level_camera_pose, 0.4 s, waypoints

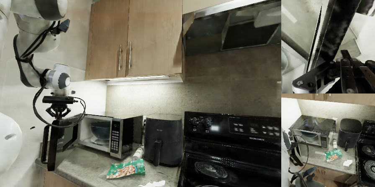R -504 133 712, -15 96 25, -88 -1 -47, 0. Camera 391, 0 -8 100, 100 -4 0
R374533428485596525412499453000

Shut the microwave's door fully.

R390532430491595529404500473000
